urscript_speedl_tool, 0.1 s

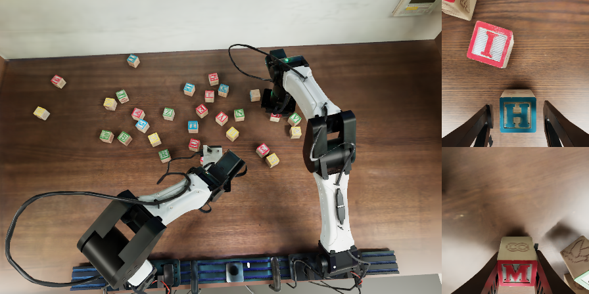R 176 883 459, 1 100 -2, 98 -1 -21, 29. L -30 882 242, -3 92 39, 100 1 6, 49. Camera 908, -1 93 36, 100 1 0

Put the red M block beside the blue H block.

speedl(in_tool([0.004, -0.003, -0.023, 0.01, -0.04, 0.00]), a=5) # right
rq_move(219) # right
speedl(in_tool([0.020, 0.010, -0.020, -0.04, 0.04, 0.00]), a=5) # left
rq_move(129) # left
